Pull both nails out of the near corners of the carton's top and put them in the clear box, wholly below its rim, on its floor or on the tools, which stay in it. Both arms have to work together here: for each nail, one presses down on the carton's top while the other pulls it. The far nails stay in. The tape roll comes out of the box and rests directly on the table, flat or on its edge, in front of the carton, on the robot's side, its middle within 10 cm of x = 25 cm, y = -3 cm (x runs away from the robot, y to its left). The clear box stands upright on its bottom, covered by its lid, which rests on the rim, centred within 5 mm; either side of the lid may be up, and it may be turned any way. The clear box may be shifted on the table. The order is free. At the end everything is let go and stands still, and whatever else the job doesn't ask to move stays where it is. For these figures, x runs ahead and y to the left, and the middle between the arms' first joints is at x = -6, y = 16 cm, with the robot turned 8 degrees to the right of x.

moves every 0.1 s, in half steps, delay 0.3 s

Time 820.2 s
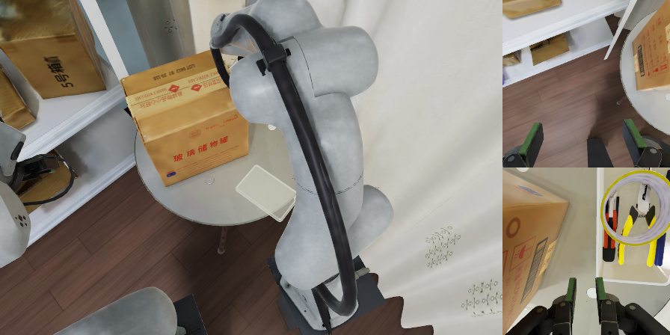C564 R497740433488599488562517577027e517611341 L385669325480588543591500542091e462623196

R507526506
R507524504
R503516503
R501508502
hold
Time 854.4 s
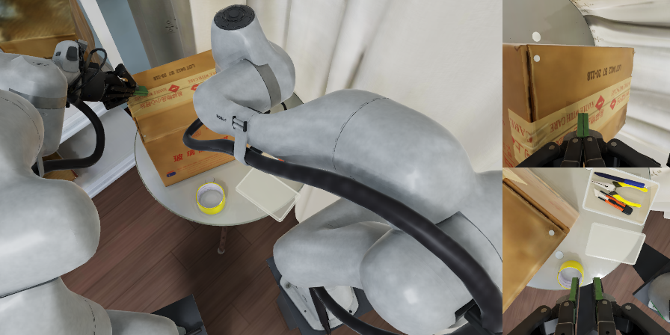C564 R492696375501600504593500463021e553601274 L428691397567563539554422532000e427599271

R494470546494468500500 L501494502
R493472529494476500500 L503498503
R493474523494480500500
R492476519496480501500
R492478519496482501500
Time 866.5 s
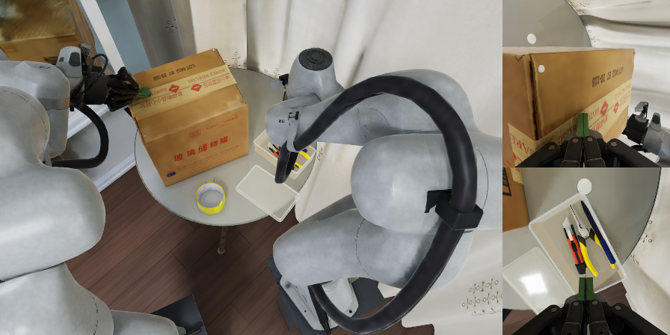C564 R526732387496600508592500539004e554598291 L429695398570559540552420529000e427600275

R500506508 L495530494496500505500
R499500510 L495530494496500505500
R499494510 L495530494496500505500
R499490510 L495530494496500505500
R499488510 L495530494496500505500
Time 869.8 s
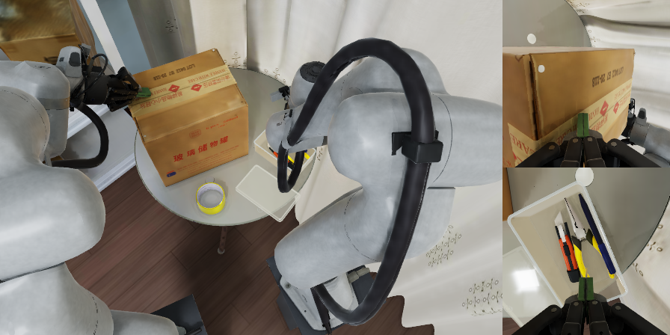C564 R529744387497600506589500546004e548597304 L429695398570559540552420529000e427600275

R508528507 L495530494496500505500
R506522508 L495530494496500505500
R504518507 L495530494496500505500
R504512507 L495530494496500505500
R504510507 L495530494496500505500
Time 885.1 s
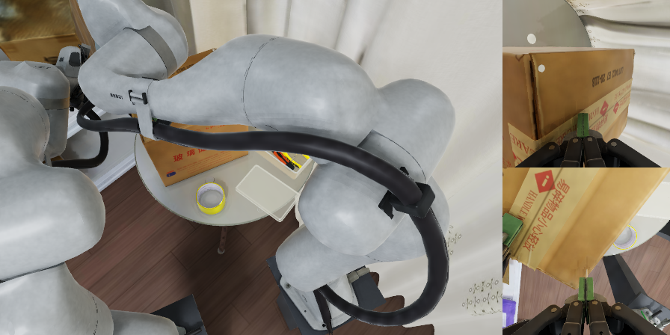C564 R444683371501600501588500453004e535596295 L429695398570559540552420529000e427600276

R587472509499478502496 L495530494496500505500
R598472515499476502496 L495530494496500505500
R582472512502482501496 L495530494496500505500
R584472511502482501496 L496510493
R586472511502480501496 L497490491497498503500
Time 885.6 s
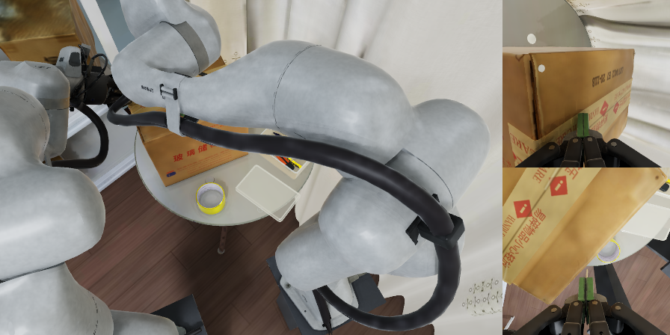C564 R458682375501600501593500462004e541596289 L429695398570559540552420529000e427600275

R598472515502476501496 L498470491
R580472512499480502496 L498468491
R584472513499480502496 L513462471498498499500
R588472512502478501496 L529454452501496498500
R597472517502476501496 L543450434501494496500
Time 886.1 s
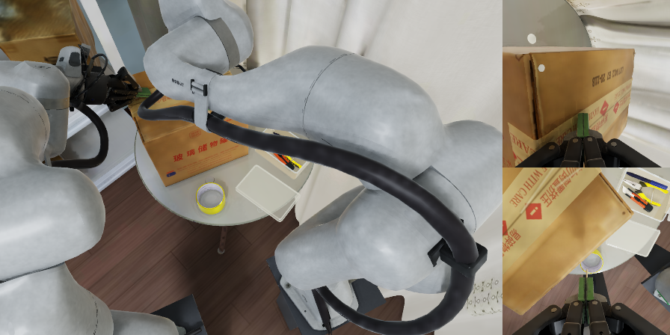C564 R473682379501600502596500471004e547598285 L429695398570560540552420529000e427600275

R578472511502482501496 L537452440501494496500
R581472510501482502496 L544456430501494496500
R584472511501480502496 L548462423501494496500
R596472514500478500496 L555466414501494496500
R580472512500482500496 L547468426502494499500
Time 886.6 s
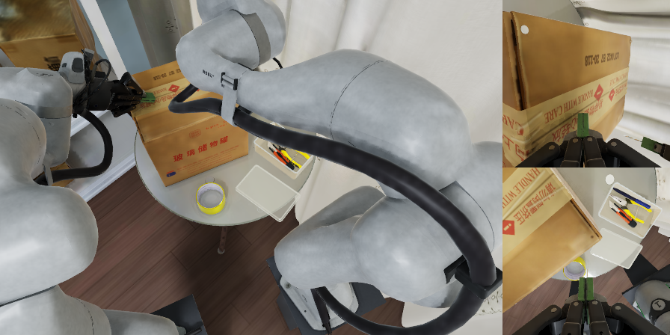C564 R487681382500600503598500481004e552599281 L434693392571558540551419529000e427598268

R582474512501480502496 L550466425503492497500
R584478513501478502496 L553464422503492497500
R596480514502476501496 L559464415504492495500
R581480510502480501496 L548464431504492495500
R579490509502478501496 L550464430504490493500
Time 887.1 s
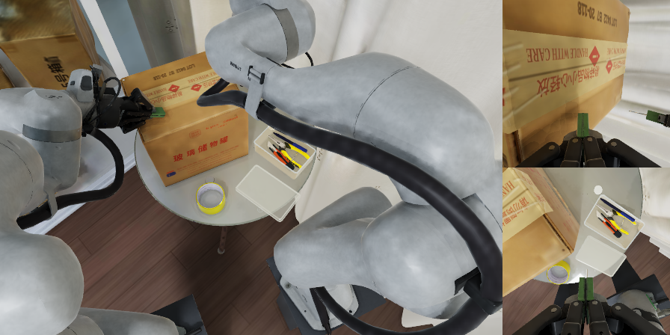C564 R501681386500600503599500490004e555600278 L442692379571557540550418528000e427596254

R577502508502476501496 L553466428504490493500
R584514513501472502496 L559468422504490493500
R569510513503476503496 L549468435504492493500
R559524512505476504496 L551474434506492493500
R550536509505476504496 L555480435506490493500
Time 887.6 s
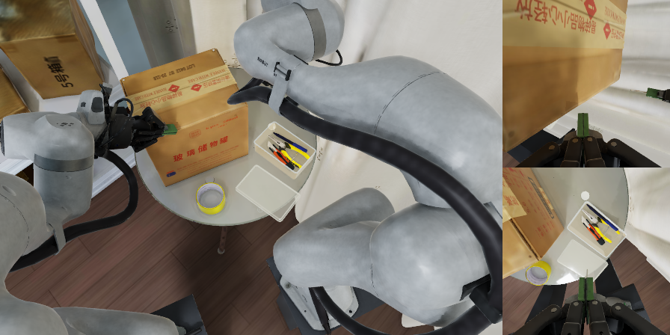C564 R515683389501600503600499502004e558602276 L451692367572556542548417528000e427597239

R548552506506472502496 L563490429507490492500
R542540506506478502496 L555488441506492493500
R532546503505478504496 L555496443506494493500
R526552504505480504496 L553506447508494494500
R524564505506478502496 L560516447509494492500
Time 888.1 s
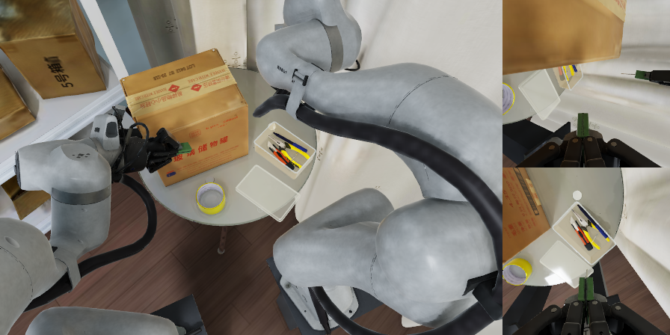C564 R524693390500600503599500515004e560602276 L460694355572553544545415528000e427600225

R521550506506482502496 L551512457508496494500
R519554506504482501496 L549520462507496496500
R519558508504480501496 L548528471510496495500
R519568508506480502496 L555538471510496495500
R518552510504484501496 L544532478507496496500
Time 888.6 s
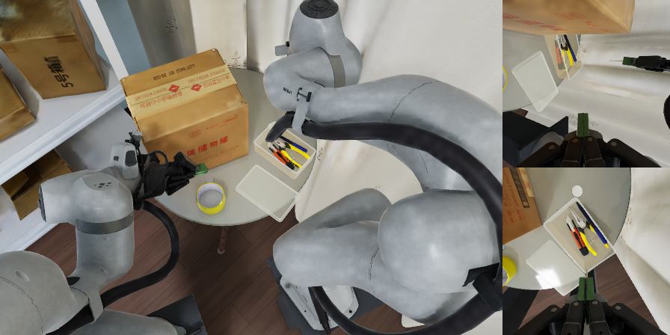C564 R526707388499600504597500526004e560602277 L470700345573550546541414529000e425603218

R518556510504482501496 L545542482
R517558513504482501496 L546552485504498495500e485478579
R517568513504480501496 L548566485502498494500e523468599
R517554513504482499496 L536558492
R514546515502484499496 L542562492502500494500
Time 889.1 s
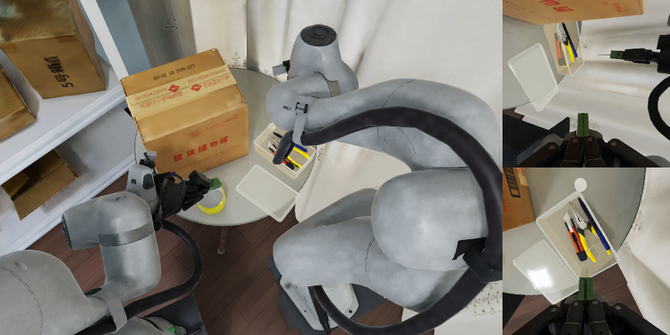C564 R527720386498600504594501535004e559600282 L478709340573546550539411526000e419602223

R511540518504486499496 L548562494502502492500
R511538520504486501496 L556568494505500491500
R513528521504488501496 L549554498504502493500
R513512521502492501496 L551558499504500493500
R510498522502494499496 L551554503504500493500
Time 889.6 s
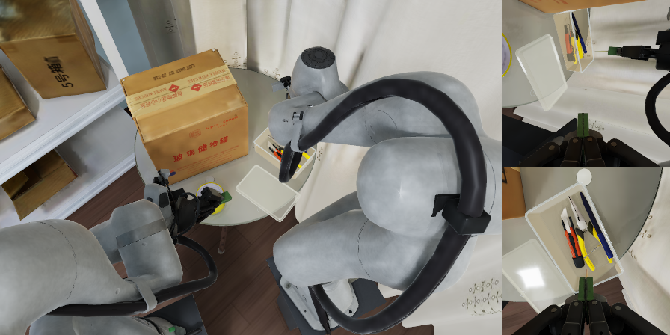C564 R529733385497600505590501543004e555598290 L483722336573545552537411526000e424597239

R508488523 L554552508506500493500
R507484525 L551548511504500493500
R507482525 L543534517504502495500
R509482526 L538526520504502495500
R508484523 L537516522506500493500
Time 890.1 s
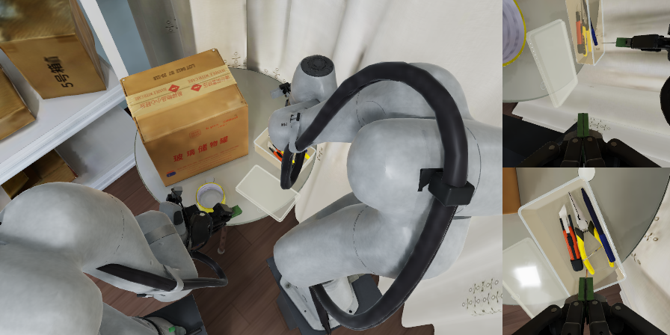C564 R529738384497600504589500546004e553597295 L489735332573543553535410525000e434596258

R507486519 L536510519506500493500
R505492510 L537506517506500493500
R503496503 L534504519504500493500
L532500518504500493500
R502500494 L532500518507500492500
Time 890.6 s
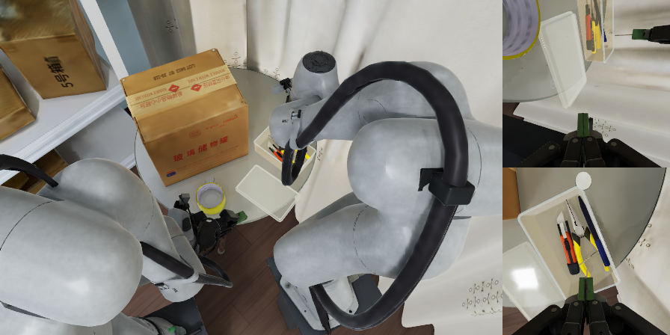C564 R530736388497600507588499547004e553597295 L492742331573543553535410525000e441599270

R502502494 L532498518507500492500
R501500496 L530494519506500493500
L528490519504502493500
L525484520504502493500
L525480522504502493500
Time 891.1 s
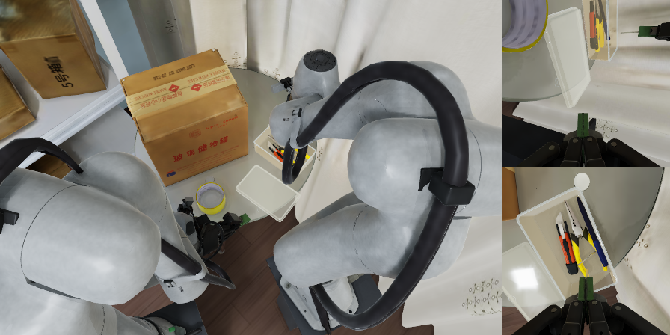C564 R530736388497600506588499547004e554597295 L494746330573542554534409525000e445601276

L523478520506502493500
L523478520506502493500
L521480515504500493500
L514486510
L507492506
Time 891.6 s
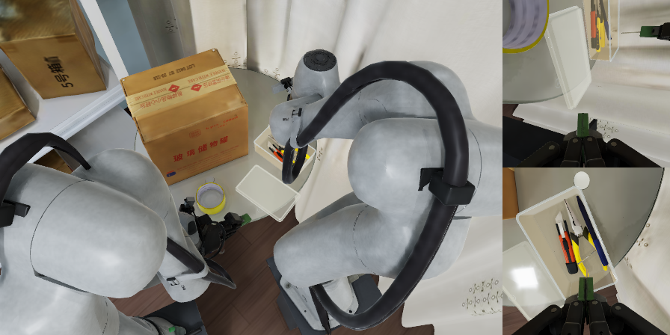C564 R530736388497600506588499547004e554597295 L495746331573542554534409524000e446602278

L501496502
hold
hold
hold
hold
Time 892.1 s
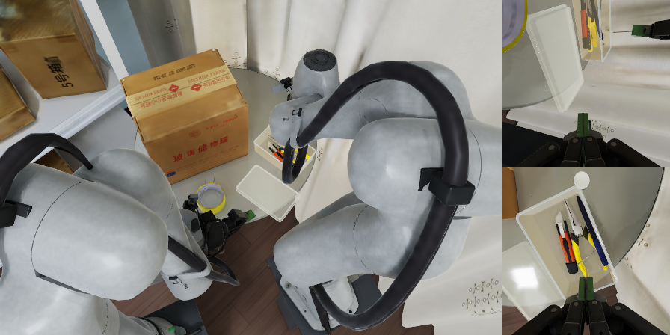C564 R530736388497600506588499547004e554597295 L498744333574539554532408522000e446602277

hold
R495518503 L516524496500500500540
R492538506 L531550493500500500540
R491538508 L532552491499502502540
R493550510 L536568490501504504537
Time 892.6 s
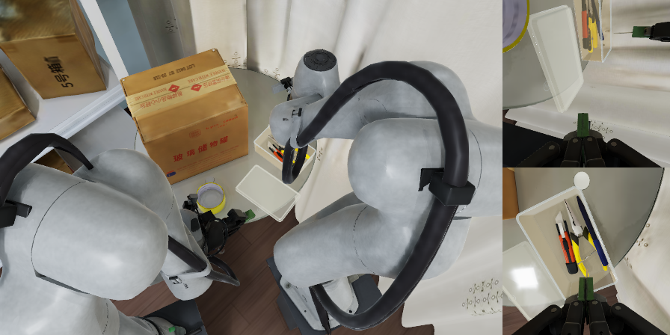C564 R530735388497600506588499547004e553597296 L498744333574539555531408523002e447602278

R492552512 L535572496501504504528
R494550513 L532570499503502505519
R496544513 L528562498503502505509
R498540514 L523556499503504505500e526544560
R500534515 L521546498503504505500e515538553
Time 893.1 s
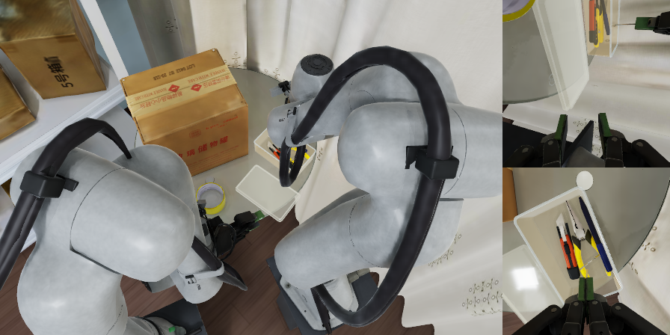C564 R529740388497600505588500547004e551597301 L503751332575538555529407524045e454607285

R500530515 L515538500
R500528515 L509532505
R500526513 L507530504
R502524513 L508528502
R502524513 L508528500e492526539
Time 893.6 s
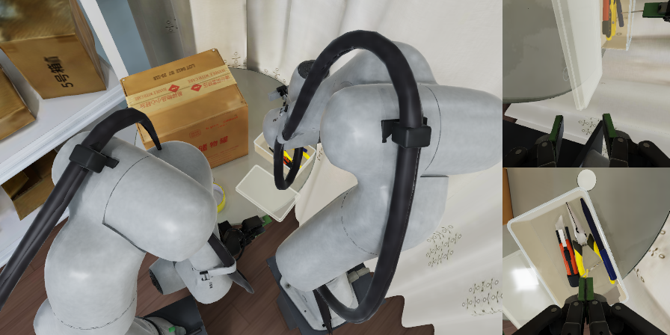C564 R528745389497600505588501547004e546597308 L508758331575539554530408525050e459613293

R502522513 L506524502e487524538
R503518511 L501518502
R505514510 L496514505
R505512510 L497510503
R505510510 L498508501
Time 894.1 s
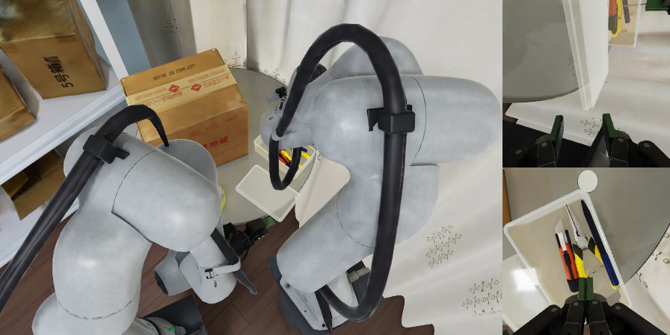C564 R527748389496600505588501548004e544597311 L510761331575539554530408525050e460616296

R503510509 L498508501
R504508507 L498506501
R503508505 L498504501
R501504502
hold
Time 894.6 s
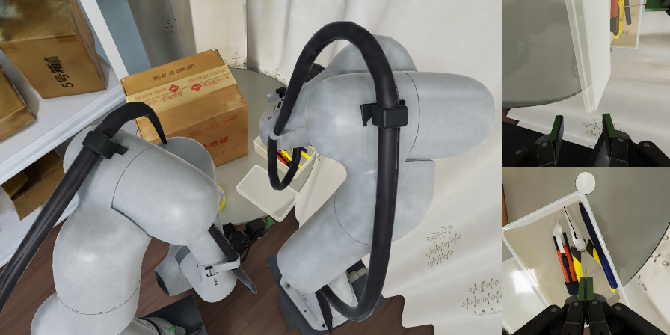C564 R528749390497600506588500547004e542597313 L510762331574539554531408524050e459617298

hold
hold
hold
hold
hold
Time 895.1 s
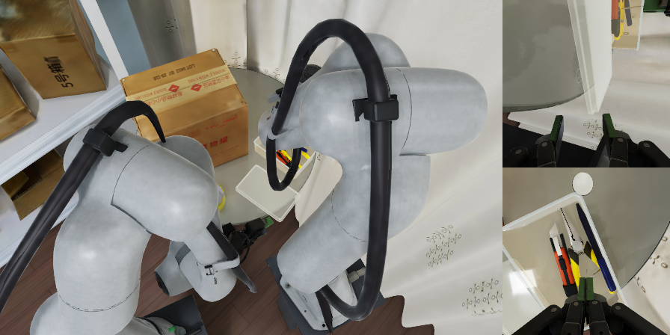C564 R528750391498600506588499547004e541597314 L509763331574539555532408523050e459618299

hold
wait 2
R499498498499500502540 L512502510
R499498498499500502540 L524504518
R499474498499500502540 L534506525
R498448499499500502540 L538512526
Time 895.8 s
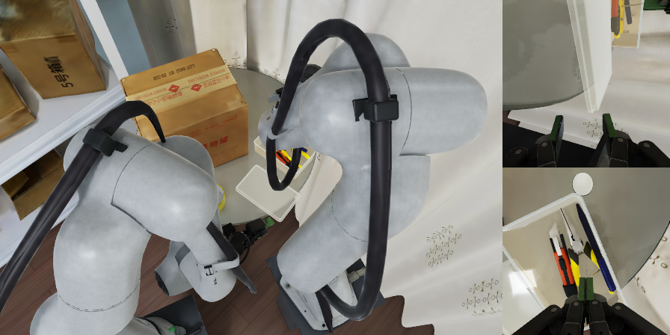C564 R528750391498600506588499547005e541597314 L510763331575539554532408523050e459618299

R494426498500496500540 L538518526e500512515
R496412499498494499540 L535520523494498505500e497514516
R489402501499484498540 L530520524494496505500
R485396502497474495537 L524520524496496505500
R485410502496474493527 L519520520496496505500
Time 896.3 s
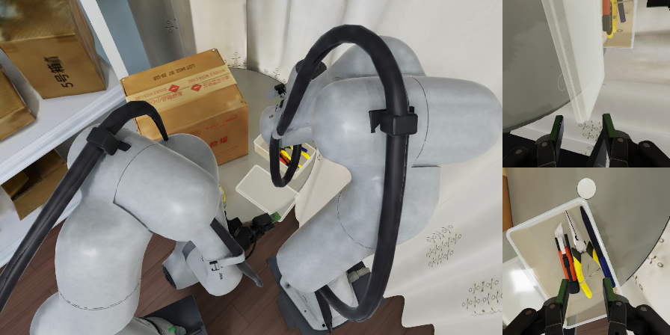C564 R527745391496600506587500549049e545597309 L516762335576536554530407521050e460619300

R487416502496470493517 L511520512496496507500
R491426502496470493507 L505518506496496507500e488508513
R493434502497472491500 L501516502496496507500e483506514
R493444502497476491500 L497514503496496505500
R498458501497482491500 L494514505496496505500
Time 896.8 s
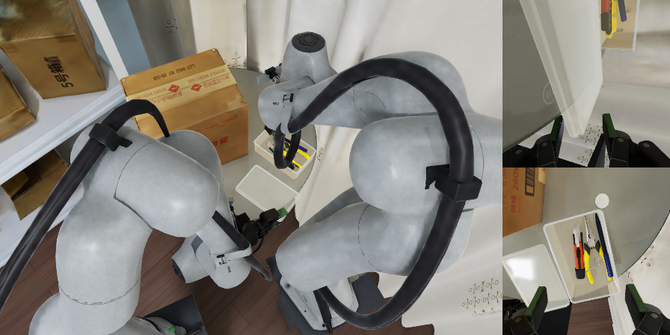C564 R522728392495600503579502561091e554597296 L520763338576536553529407521050e459620302

R499466502497484491500 L496516501496498505500
R503472503498486491500 L501512498498498506500
R503476503498486491500 L502508499
R504476501498488491500 L502504501e482504511
R504478501498490491500 Le478504512
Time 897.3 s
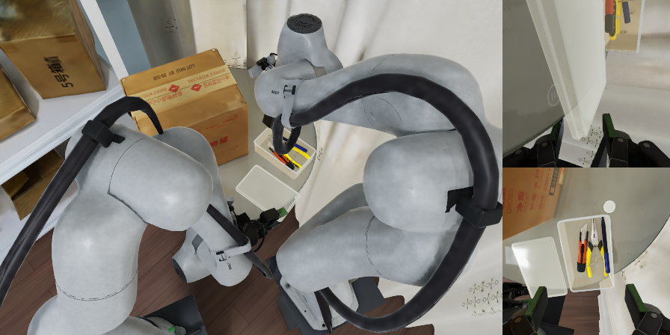C564 R519719393496600501571502571091e558598292 L520764339575538554530407523050e457620304

R502476501498490491500 L497500503
R501478502498490491500 L494500505
R504482501498492491500
R508488502498496491500 L504498495
R510494501498498491500 L506498495
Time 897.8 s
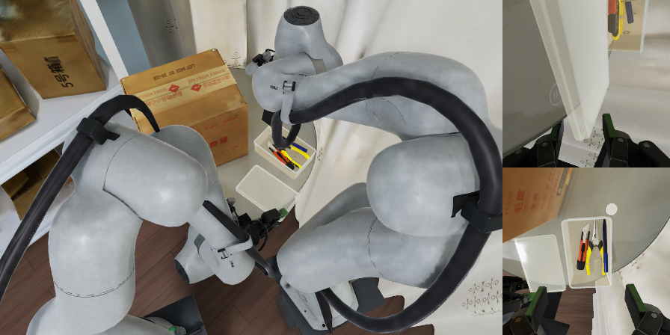C564 R518716393496600501566502575091e558599292 L520765339574539555532408523050e455621305

R510496501498498491500 L503498497
R510496501500498494500
R508496500500498494500
R508498500500498494500
R508498500
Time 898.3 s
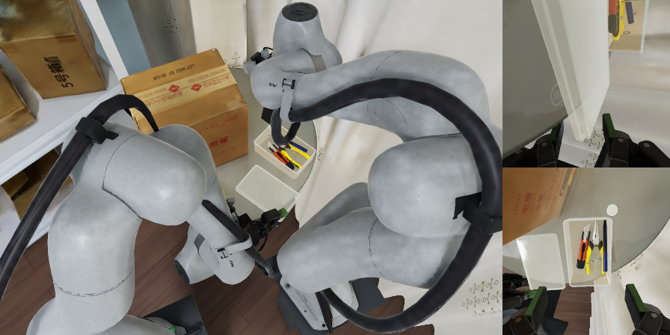C564 R518714393497600500565502576091e559599291 L520765339574539555532408523050e454621305

R506500502
hold
hold
hold
hold
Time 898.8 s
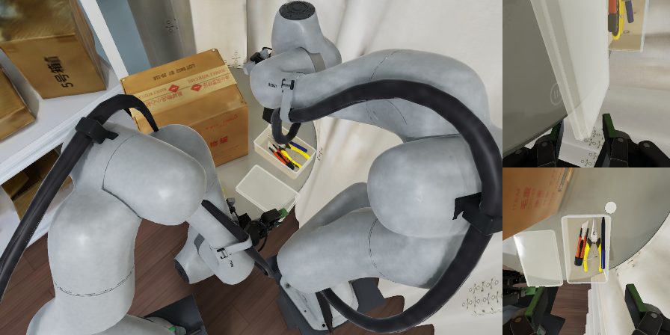C564 R519714393499600500563500577091e558599291 L520765339574539554532408523050e454621305

L498500499500500500460
L498500499500500500460
L498500499500500500460
L498500499500500500464
L498500499500500500474
L498500499498500499475
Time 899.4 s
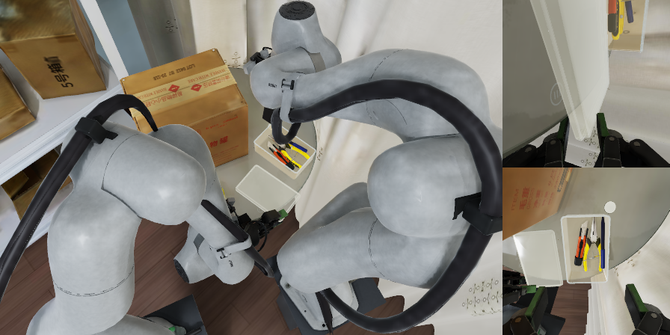C564 R519714393500600500564500577091e558599291 L520765339574539554532408523031e454621305

L498500499498500499476
L498500499498500499476
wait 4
L498486499505498491490
L498470499512498481490
L498448501518500474490
L494438500519500472478
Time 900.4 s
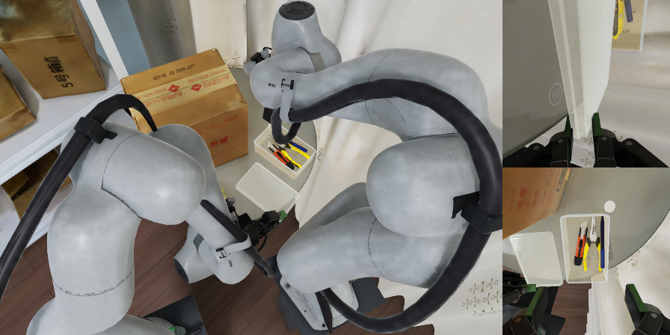C564 R519714393500600500564500577091e558599292 L520764339575539554531408522024e454621305

L488420505513500479481e459472483
L485404508508500486484e455442449
L500388529507500490484
L518376545507502492485
L540404556506506493490
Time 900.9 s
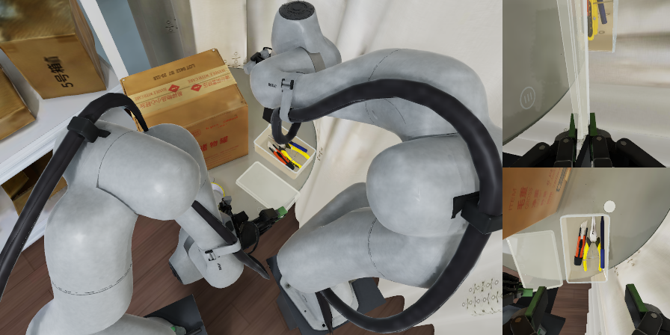C564 R519714393500600500564500577091e558599292 L520756340579526556521403515016e451620305

L557432561504506495490
L561460560504506495490
L567482562501504496490
L568494558501504496490
L567502554501506496490e507532538
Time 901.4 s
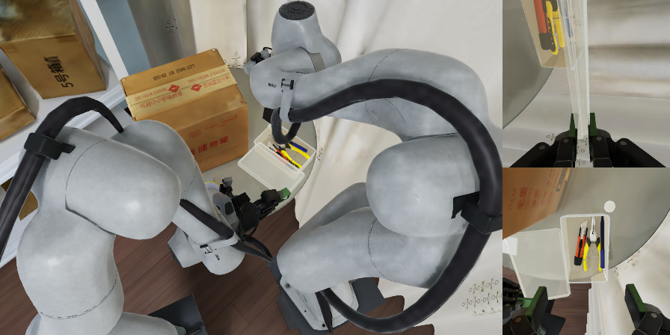C564 R519714393500600500564500577091e558599292 L523742350580521556517402513015e447613297

L561506546501504496490e504534541
L553508539
L544508534
L537506530501502496490
L534502525
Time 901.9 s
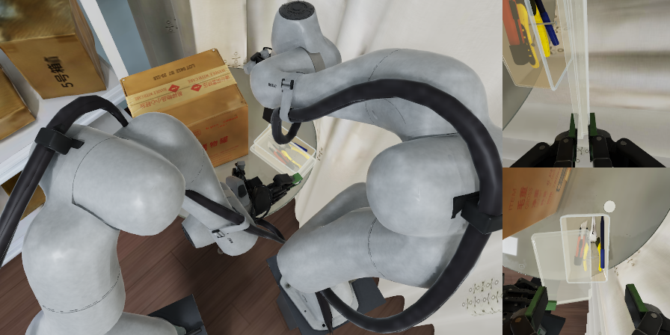C564 R519714393500600500564500577091e558599292 L531740359582520554516402512015e448614300

L531500522
L530500519
L530500517
L531500516
L528500512
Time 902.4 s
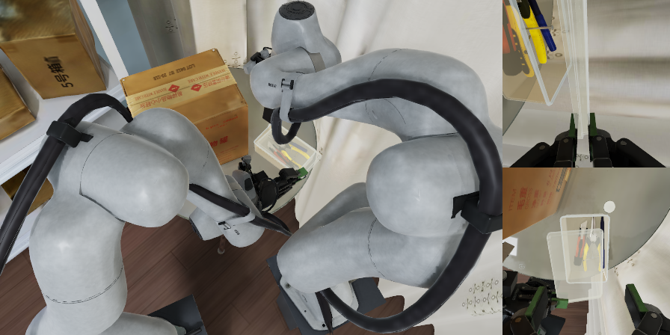C564 R519714393500600500564500577091e558599292 L535741364582519554516402512015e449617303

L525498507e495514515
L522498503e496512513
L518498501
L516498503
L514498502
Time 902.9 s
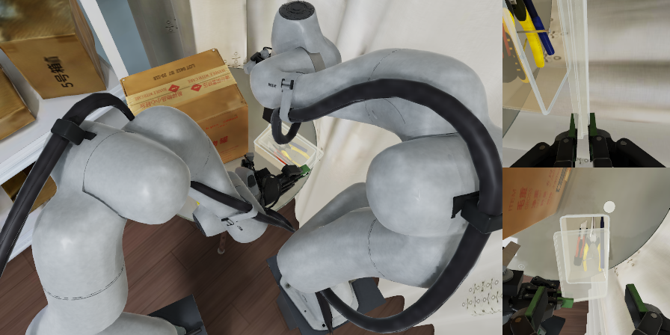C564 R519714393500600500564500577091e558599292 L537742366582519554516402512015e449619304

L513498504
L510498503
L504500501
hold
hold
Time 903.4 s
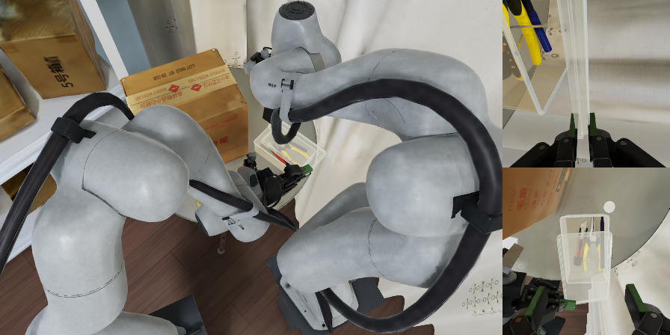C564 R519714393500600500564500577091e558599292 L539741366582518554514402512015e449619305

hold
hold
hold
L501504498501502498490
L501510498
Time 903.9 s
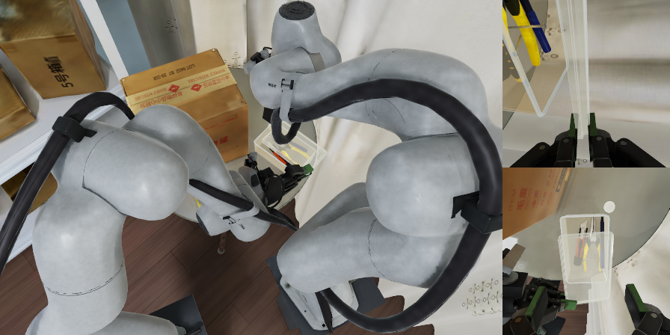C564 R519714393500600500564500577091e558599292 L539741366582518554515402511015e448620306

L501516498
L499516502
L501512504
L501506504
L501500504
L499498504
L499498504
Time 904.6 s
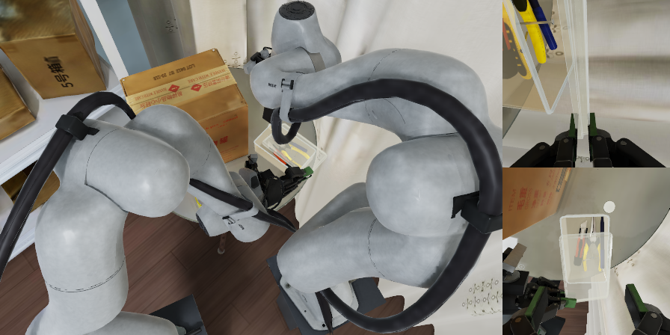C564 R519714393500600500564500577091e558599292 L539744366583519553515402512015e448621307

L499498504
L499498504
hold
hold
hold
hold
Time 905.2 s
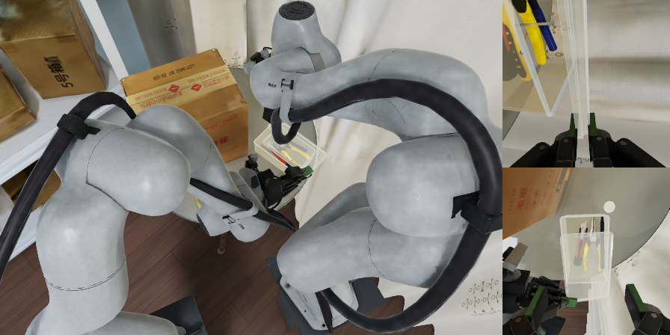C564 R519714393500600500564500577091e558599292 L539744366583518553514402511015e448622308

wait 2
L501504498
L501508498498500499490
L500514500
L500516500
L500514500
